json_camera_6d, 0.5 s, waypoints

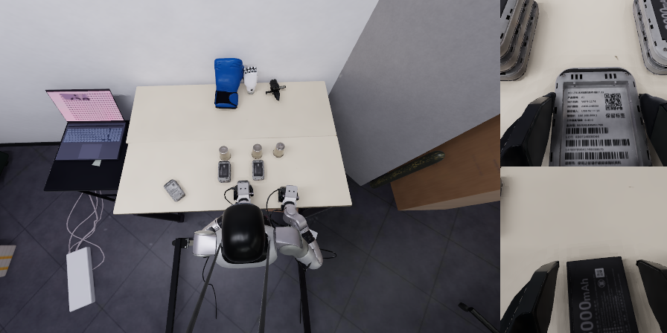R 185 114 983, 7 -55 83, 100 9 -2, 61. L -35 104 1011, -4 -56 83, 100 -5 2, 63. Camera 1006, 0 -35 -94
{"right": {"position": [0.185, 0.114, 0.983], "rotation": [0.061, -0.830, -0.555, 0.996, 0.090, -0.025], "gripper": 0.061}, "left": {"position": [-0.035, 0.104, 1.011], "rotation": [-0.027, -0.826, -0.563, 0.999, -0.046, 0.021], "gripper": 0.063}}

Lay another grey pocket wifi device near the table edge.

{"right": {"position": [0.187, 0.123, 1.001], "rotation": [0.010, -0.824, -0.566, 1.000, 0.008, 0.006], "gripper": 0.060}, "left": {"position": [-0.035, 0.107, 1.018], "rotation": [-0.028, -0.828, -0.561, 0.999, -0.043, 0.014], "gripper": 0.078}}
